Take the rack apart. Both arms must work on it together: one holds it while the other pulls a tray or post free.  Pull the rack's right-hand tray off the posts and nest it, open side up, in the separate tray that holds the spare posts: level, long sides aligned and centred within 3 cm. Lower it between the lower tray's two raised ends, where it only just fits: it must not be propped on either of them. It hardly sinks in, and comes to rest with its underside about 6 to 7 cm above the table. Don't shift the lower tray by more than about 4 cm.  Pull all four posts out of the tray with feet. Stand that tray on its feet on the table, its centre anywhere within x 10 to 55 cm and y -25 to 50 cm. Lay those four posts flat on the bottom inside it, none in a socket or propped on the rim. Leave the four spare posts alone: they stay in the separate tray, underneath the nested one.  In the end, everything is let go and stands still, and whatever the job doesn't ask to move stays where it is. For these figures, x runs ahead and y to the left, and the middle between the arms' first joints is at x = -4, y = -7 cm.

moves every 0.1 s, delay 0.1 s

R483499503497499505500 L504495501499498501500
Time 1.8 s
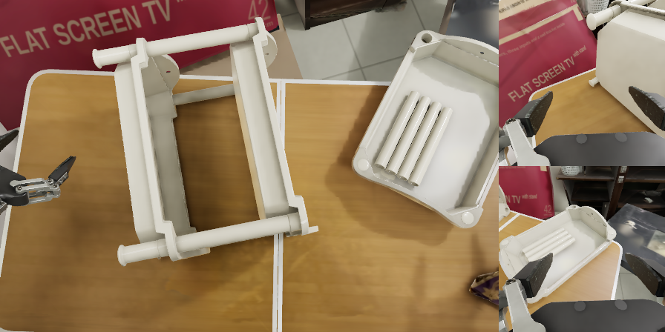C579 R643654290471557577593498537101e632632152 L419653295531555577592503461101e410607147

R467498506493498509500 L509489501498496502500
R447496511490496514500 L516480502497494502500
R436495513488495517500 L520477502496492502500e495491500
R428506507482494518500e583406514 L523474504497492503500e491489504
R420510505479494520500e566420535 L524478502496493504500
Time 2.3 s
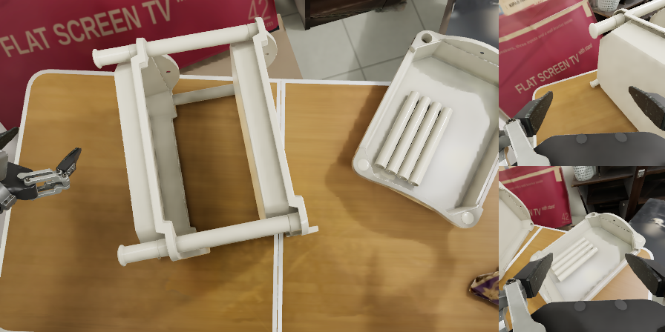C579 R620650296453557568588525540100e646618157 L425645296518562577597504474101e407603148

R418508505479494521500e548439548 L524479503496492504500
R422505504481494520500e531460553 L524481502495492505500e467443522
R432501503484495517500 L525486500494493505500e471449529
R435496504486496517500 L524487500494493504500
R433492501487495517500e503496544 L523488502495493504500
